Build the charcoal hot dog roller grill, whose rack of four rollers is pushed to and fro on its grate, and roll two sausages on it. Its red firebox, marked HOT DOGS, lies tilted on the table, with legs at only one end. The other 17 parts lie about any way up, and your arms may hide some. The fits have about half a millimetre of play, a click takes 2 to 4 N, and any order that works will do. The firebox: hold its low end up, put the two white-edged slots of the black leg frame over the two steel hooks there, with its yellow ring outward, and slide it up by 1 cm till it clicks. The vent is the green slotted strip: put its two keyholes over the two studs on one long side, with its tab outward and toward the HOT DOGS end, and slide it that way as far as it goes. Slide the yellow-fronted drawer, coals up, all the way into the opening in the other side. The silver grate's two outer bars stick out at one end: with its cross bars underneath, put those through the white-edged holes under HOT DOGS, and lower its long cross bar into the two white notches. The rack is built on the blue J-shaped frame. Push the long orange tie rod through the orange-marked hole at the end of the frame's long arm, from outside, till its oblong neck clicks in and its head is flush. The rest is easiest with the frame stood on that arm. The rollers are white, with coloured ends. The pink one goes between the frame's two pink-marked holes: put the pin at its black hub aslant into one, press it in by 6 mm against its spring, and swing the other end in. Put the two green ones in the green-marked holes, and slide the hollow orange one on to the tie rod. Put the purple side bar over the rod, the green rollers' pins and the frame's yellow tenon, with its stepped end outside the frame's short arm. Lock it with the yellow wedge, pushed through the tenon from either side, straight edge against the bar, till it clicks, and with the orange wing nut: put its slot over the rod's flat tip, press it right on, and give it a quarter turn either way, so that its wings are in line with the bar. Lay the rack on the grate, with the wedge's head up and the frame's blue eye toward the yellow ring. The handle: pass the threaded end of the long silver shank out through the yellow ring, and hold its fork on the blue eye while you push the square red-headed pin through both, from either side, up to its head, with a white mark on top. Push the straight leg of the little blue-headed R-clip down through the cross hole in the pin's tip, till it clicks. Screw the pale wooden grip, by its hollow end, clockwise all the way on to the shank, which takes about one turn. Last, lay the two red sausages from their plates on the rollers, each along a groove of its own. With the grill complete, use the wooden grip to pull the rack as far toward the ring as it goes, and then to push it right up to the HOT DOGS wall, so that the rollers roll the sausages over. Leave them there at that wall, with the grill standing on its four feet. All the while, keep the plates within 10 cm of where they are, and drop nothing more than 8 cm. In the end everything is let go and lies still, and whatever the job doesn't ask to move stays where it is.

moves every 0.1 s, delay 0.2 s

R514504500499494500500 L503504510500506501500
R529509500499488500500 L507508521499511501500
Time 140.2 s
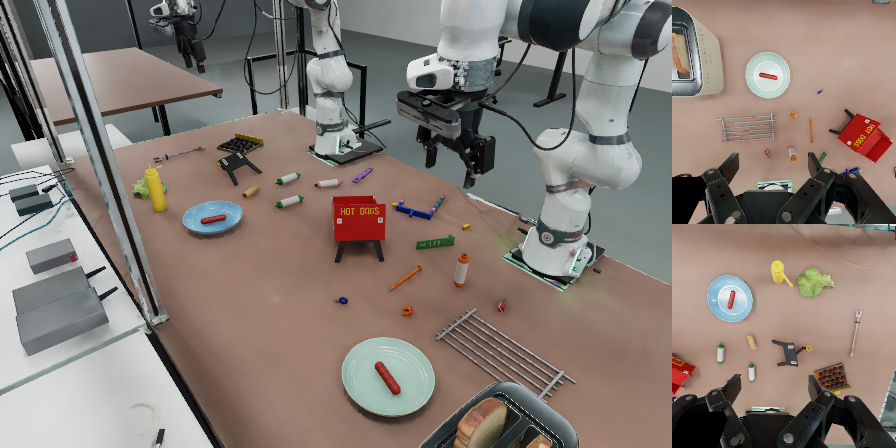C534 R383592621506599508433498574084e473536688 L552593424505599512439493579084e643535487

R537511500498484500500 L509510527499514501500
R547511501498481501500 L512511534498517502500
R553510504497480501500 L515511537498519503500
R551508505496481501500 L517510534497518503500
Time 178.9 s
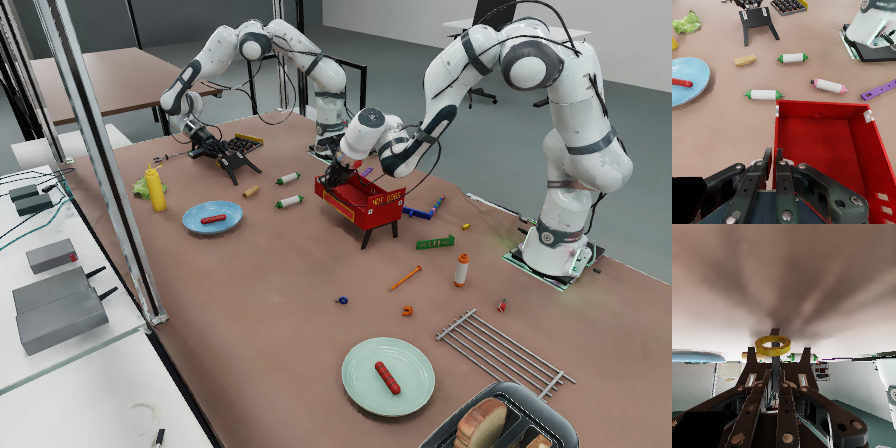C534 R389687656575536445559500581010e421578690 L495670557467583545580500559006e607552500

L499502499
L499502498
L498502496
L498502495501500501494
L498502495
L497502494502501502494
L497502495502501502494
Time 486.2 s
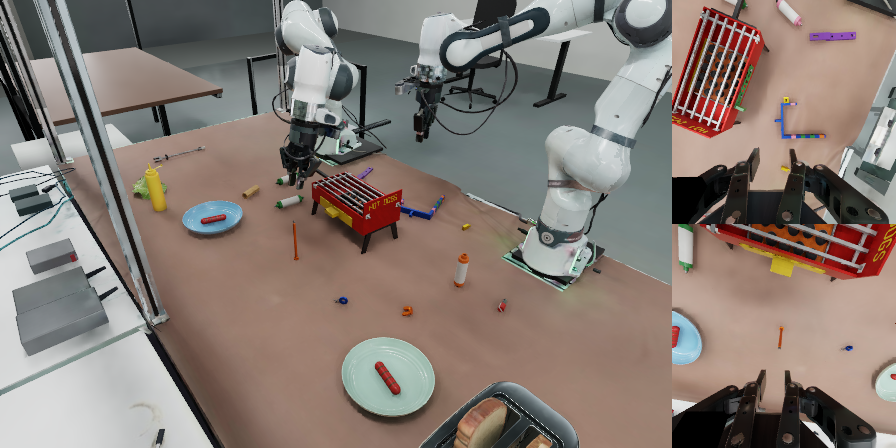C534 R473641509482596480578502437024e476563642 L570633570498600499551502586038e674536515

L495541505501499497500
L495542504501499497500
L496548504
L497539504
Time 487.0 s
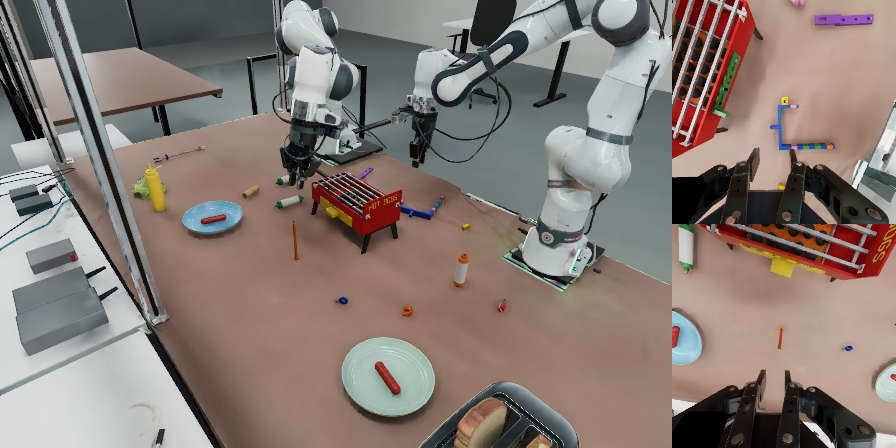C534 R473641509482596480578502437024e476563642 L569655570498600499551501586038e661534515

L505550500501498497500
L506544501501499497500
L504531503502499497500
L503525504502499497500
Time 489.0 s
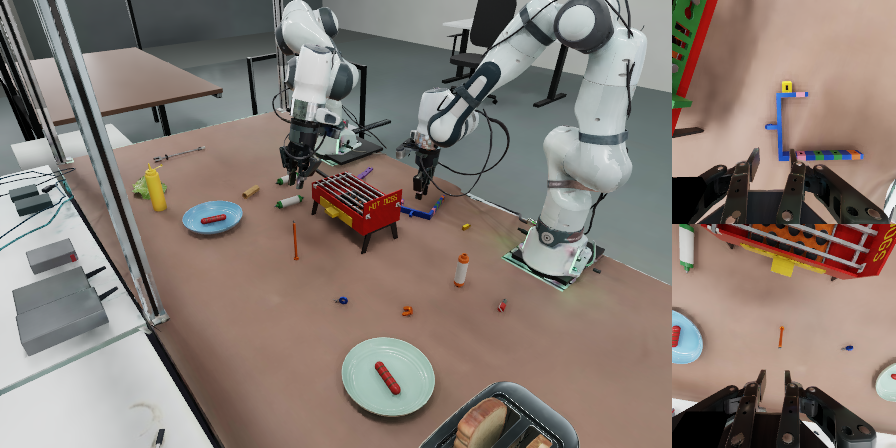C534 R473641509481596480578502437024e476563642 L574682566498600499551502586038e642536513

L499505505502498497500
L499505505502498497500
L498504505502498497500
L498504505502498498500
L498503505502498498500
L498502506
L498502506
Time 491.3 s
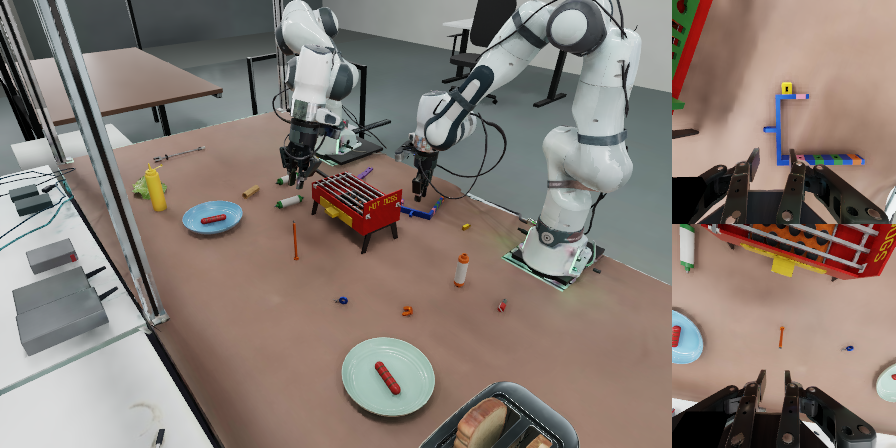C534 R473641509481596480578502437024e476563642 L573685567499600499550501587038e637537512

L502524503
L500519503
L499515503
L499510503
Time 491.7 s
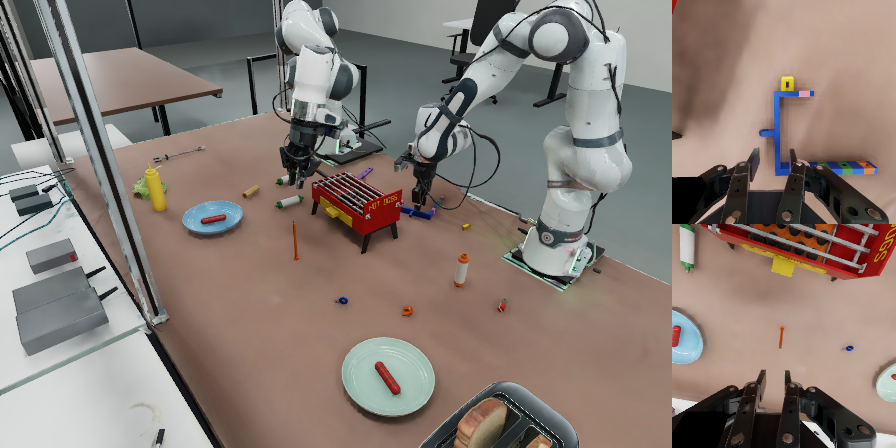C534 R473641509481596480578502437024e476563642 L574693567500600501549499587038e627540510

L499508503
L498507502
L497508501
L498508501
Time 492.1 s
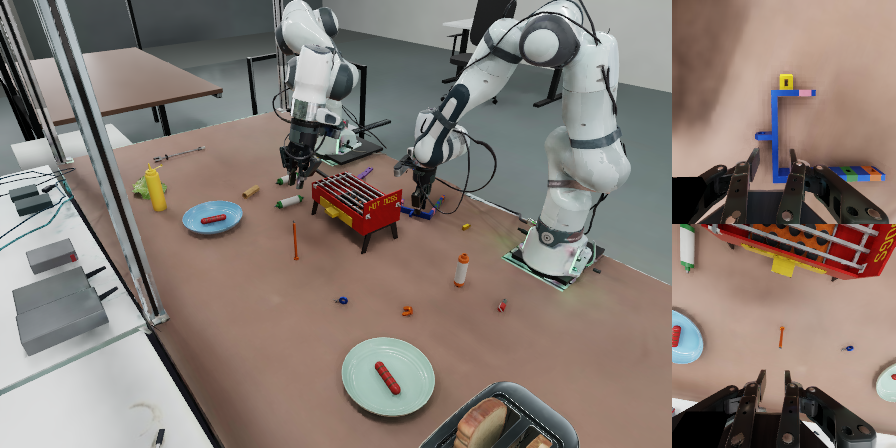C534 R473641509481596480578502437024e476563642 L575697567501600501549498587038e622542510

L498509501
L498507501
L498506501
L498503501
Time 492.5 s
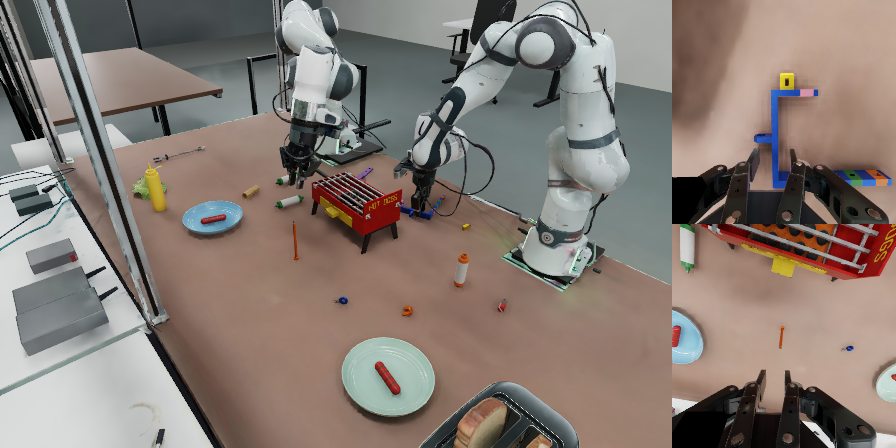C534 R473641509481596480578502437024e476563642 L574699567501600501549499587038e620543510

L498501501
L498500501
L498500501
L498500500
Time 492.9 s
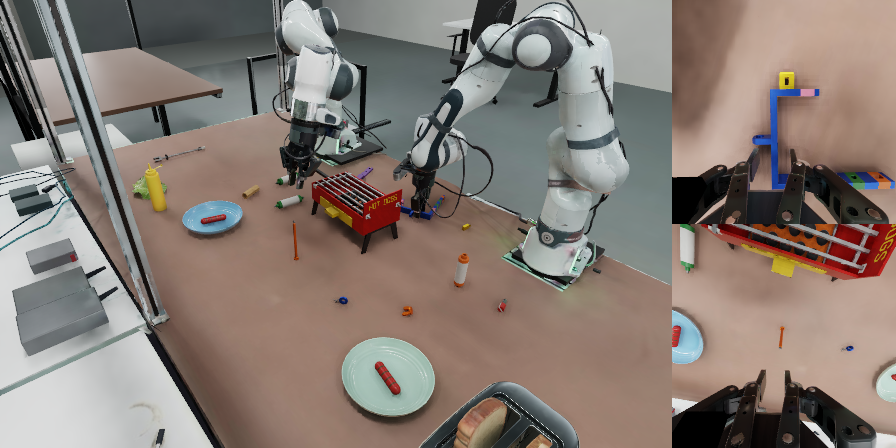C534 R473641509481596480578502437024e476563642 L574700568501600501549498587038e619544510

hold
hold
hold
hold
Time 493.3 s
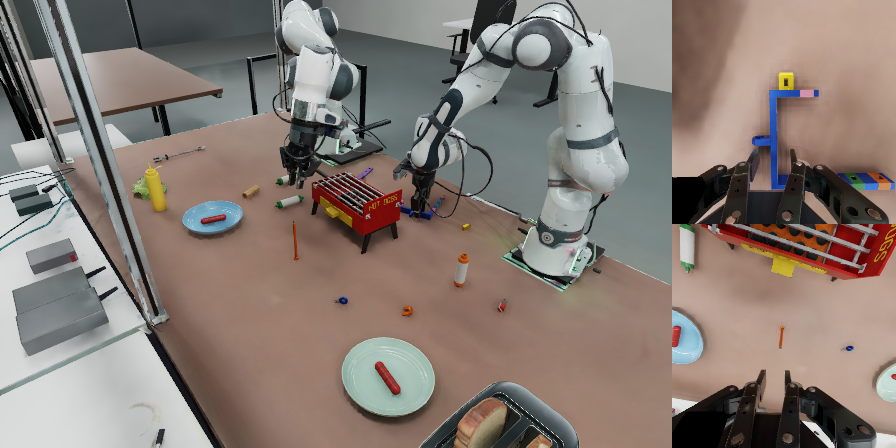C534 R473641509481596480578502437024e476563642 L574700568501600501549499587038e619544511

hold
hold
hold
hold
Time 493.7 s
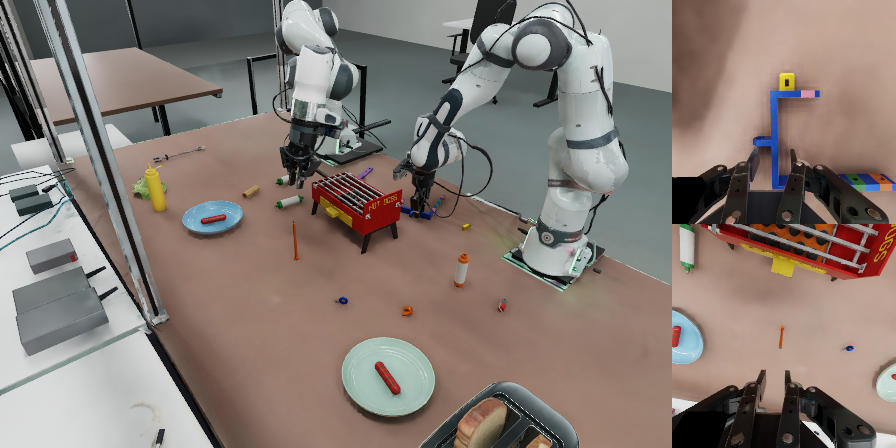C534 R473641509481596480578502437024e476563642 L574700568500600501549499587038e619544511

L500499499499500500462
L500499499499500500462
L500499499499500500464
L500499499499501500479
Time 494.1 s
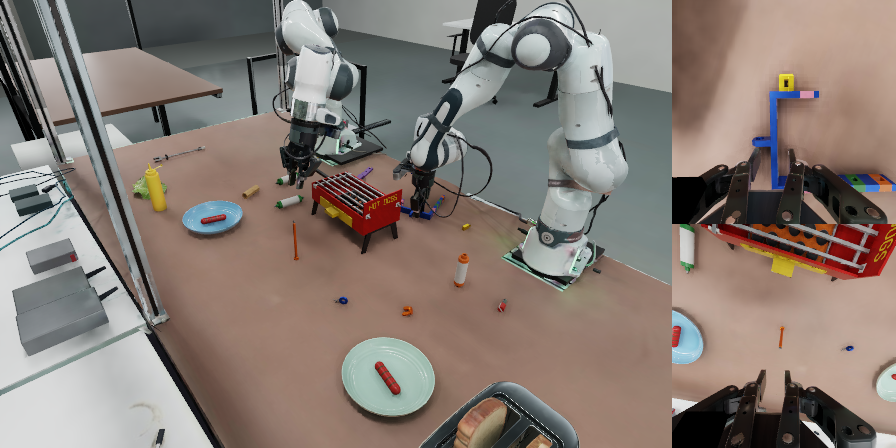C534 R473641509481596480578502437024e476563642 L574700568500600501549499587029e619544511

L500499499499501500492
L500499499499500500492
L500499499499500500492
hold
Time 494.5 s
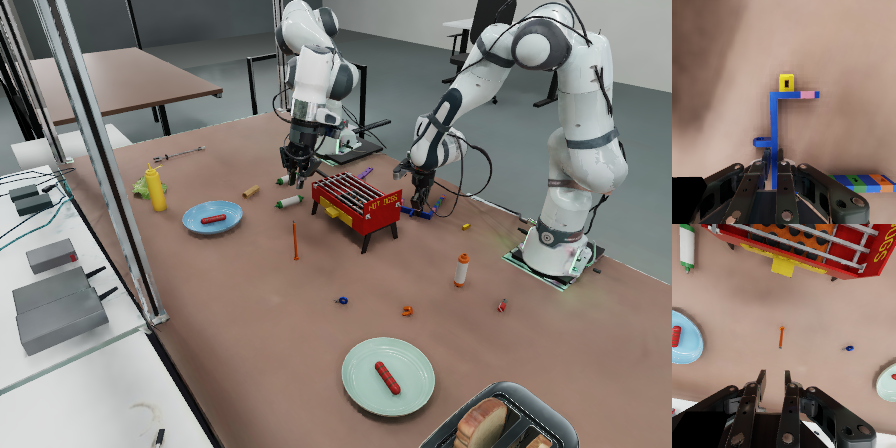C534 R473641509481596480578502437024e476563642 L574700568500600500550500587009e619544511

hold
hold
hold
hold
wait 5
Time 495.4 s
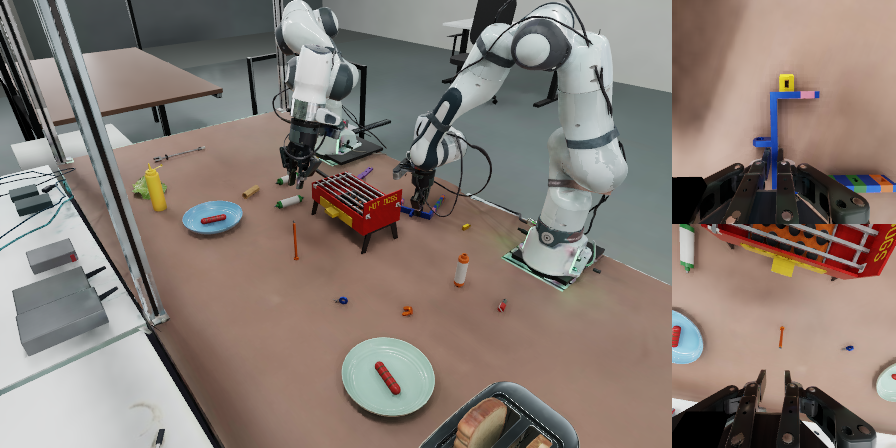C534 R473641509481596480578502437024e476563642 L574700568500600500550500587009e619544511

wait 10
R498503507502507496500
R495506513504514493500
R495508519506520490518
R497509523508522487518
R500507524508523486517
R502506523509524486505
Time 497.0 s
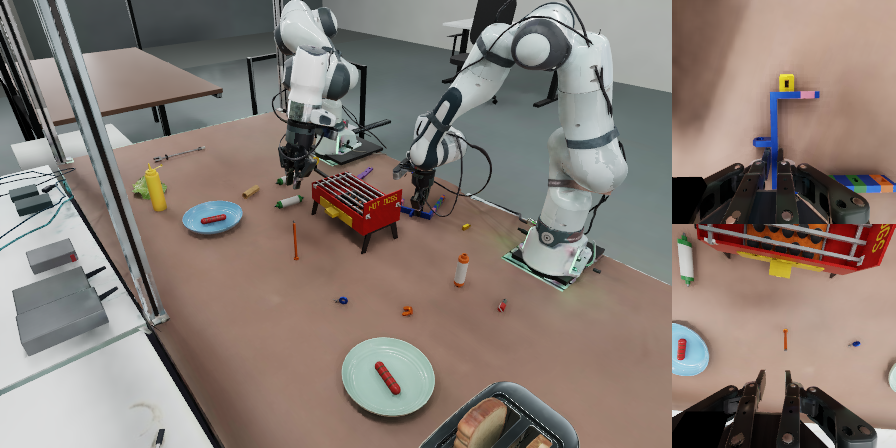C534 R470642512483597484569501427031e475563642 L574700568500600500550500587009e619544511

R504503522509524486500
R507502521509524486500
R509500519509523486500
R510500519509523485500
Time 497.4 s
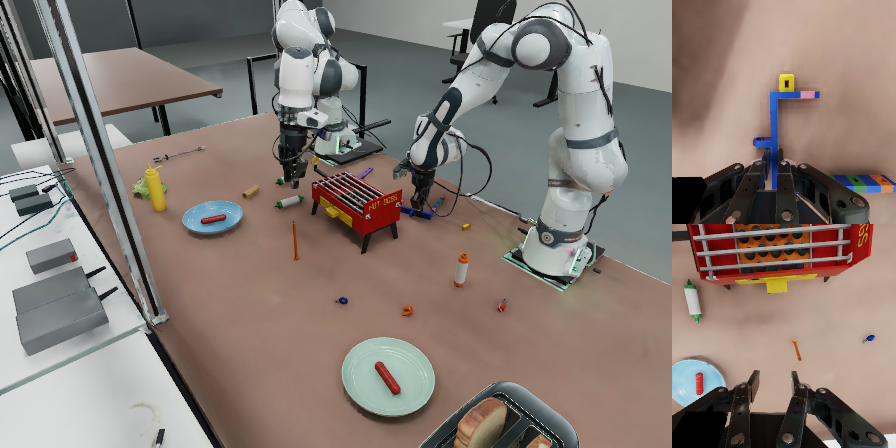C534 R469645519490599495549500413043e473563643 L574700568500600500550500587009e619544511

R511498518510523485500
R512497517510523485500
R514496516510523485500
R516496515510522485500
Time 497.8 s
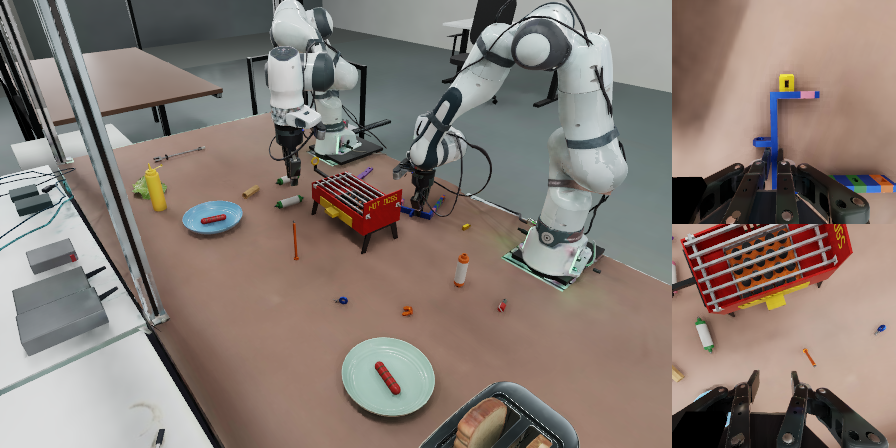C534 R469646526501600504527504404043e471563643 L574700568500600500550500587009e619544511

R518494514511522485500
R519493514511522485500
R520490513512522484500
R521489512512521484500
